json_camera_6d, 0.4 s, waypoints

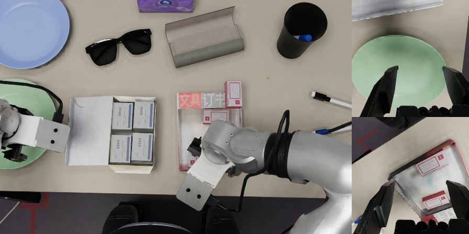R 71 82 832, -1 25 97, -86 -49 12, 65. L -278 44 840, 0 25 97, -19 95 -25, 57. Camera 905, 0 -24 -97
{"right": {"position": [0.071, 0.082, 0.832], "rotation": [-0.503, 0.837, -0.217, -0.864, -0.488, 0.119], "gripper": 0.065}, "left": {"position": [-0.278, 0.044, 0.840], "rotation": [0.982, 0.185, -0.047, -0.191, 0.950, -0.249], "gripper": 0.057}}

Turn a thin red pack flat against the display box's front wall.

{"right": {"position": [0.060, 0.075, 0.834], "rotation": [-0.057, 0.967, -0.248, -0.998, -0.055, 0.017], "gripper": 0.065}, "left": {"position": [-0.278, 0.044, 0.840], "rotation": [0.982, 0.184, -0.047, -0.190, 0.950, -0.248], "gripper": 0.057}}
